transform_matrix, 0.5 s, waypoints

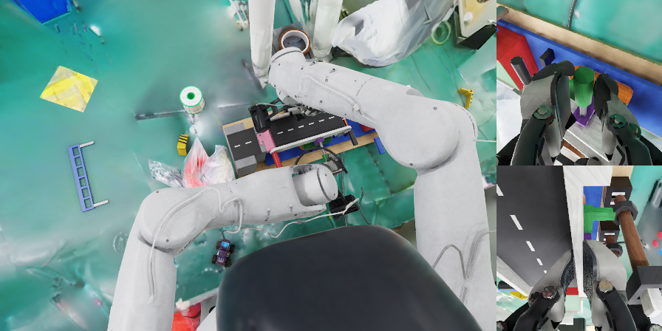R 512 -198 128, 1 -17 -98, 100 7 0, 7. L 345 -244 102, 30 -46 -84, -5 87 -49, 16. Camera 193 25 1044, 21 -5 -98, -25 -97 0
right matrix: -0.067 0.998 0.014 0.512 0.983 0.068 -0.173 -0.198 -0.174 0.002 -0.985 0.128; gripper: 0.007
left matrix: -0.953 -0.055 0.298 0.345 -0.194 0.867 -0.459 -0.244 -0.234 -0.495 -0.837 0.102; gripper: 0.016

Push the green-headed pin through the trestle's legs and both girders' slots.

right matrix: -0.068 0.998 0.014 0.511 0.982 0.069 -0.175 -0.198 -0.176 0.002 -0.984 0.127; gripper: 0.000
left matrix: -0.954 -0.064 0.294 0.355 -0.168 0.923 -0.345 -0.243 -0.249 -0.379 -0.891 0.102; gripper: 0.013
